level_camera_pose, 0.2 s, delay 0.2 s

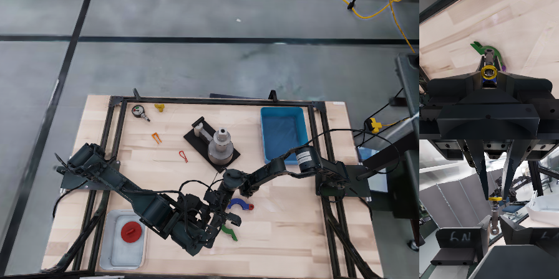R -11 876 78, -48 -10 -87, -83 38 41, 16. L -30 832 81, 41 91 -2, -83 39 40, 21. Camera 1031, 1 91 42, 100 -1 0
R497719270452490413417538541016 L492708270541591498417539540021

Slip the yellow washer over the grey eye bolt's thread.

R497719270452490413417538541000 L493709270541591498417538540000
